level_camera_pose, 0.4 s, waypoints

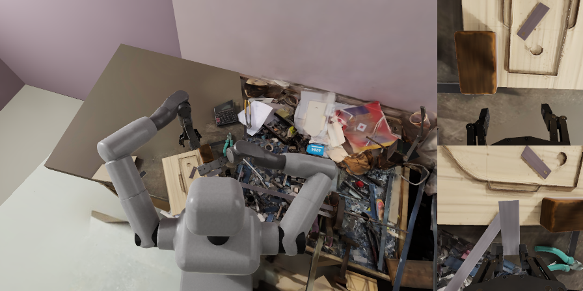R 15 1048 440, -25 96 13, -38 -22 90, 22. L -131 1042 584, 6 99 -12, -92 0 -40, 71. Camera 1155, 0 88 48, 100 0 0
R504762360475596513462478590022 L467760396506599488408500460071

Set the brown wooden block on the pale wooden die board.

R488767358488599505457490590000 L452759403506599488412500452072
